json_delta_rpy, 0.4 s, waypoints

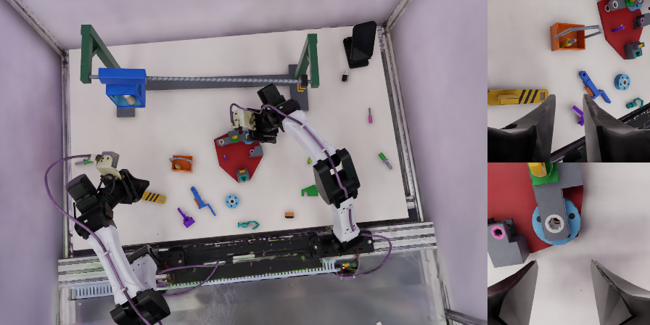R 391 -81 44, 0 48 -88, 100 -4 -3, 57. L 240 293 184, 62 -48 -61, -18 -86 48, 27. Camera 40 21 1391, 19 -3 -98, -10 -99 1

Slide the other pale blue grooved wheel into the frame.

{"right": {"position": {"x": -5.0, "y": -4.5, "z": 25.5}, "rotation": {"roll": 1.1, "pitch": -0.9, "yaw": 1.7}, "grip": 0.65}, "left": {"position": {"x": -0.1, "y": -0.1, "z": -0.2}, "rotation": {"roll": -0.1, "pitch": 0.0, "yaw": -0.1}, "grip": 0.32}}
